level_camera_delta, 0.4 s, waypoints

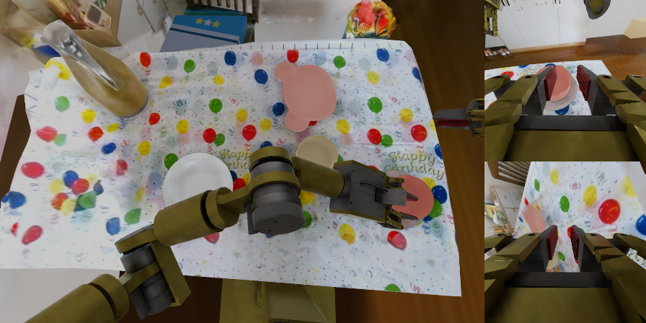R 438 493 219, -56 74 36, 63 67 -39, 20. L 316 484 18, 85 50 -16, -18 0 -98, 32. Camera 621, -6 97 24, 100 7 0

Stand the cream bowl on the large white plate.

R498502499500499500502 L369497566501503507509
